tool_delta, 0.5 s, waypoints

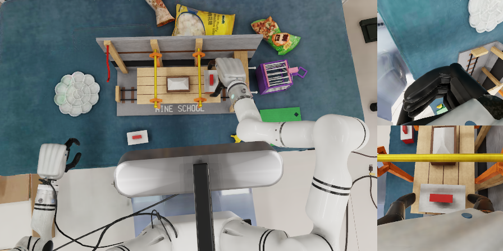R 75 954 290, -49 86 -11, -7 9 99, 88, tips -2 80 137, -11 157 146, -18 70 92, -34 75 80, -51 77 69. L -360 986 71, 47 81 35, 1 -40 92, 25, tips -2 98 117, 17 122 145, 20 69 88, 37 74 78, 53 78 69. Camera 1127, 0 99 15, 100 0 0

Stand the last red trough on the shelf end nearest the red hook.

R500500454500500500507t500500500i500500500 L500500500500500500505t500500500i500499500
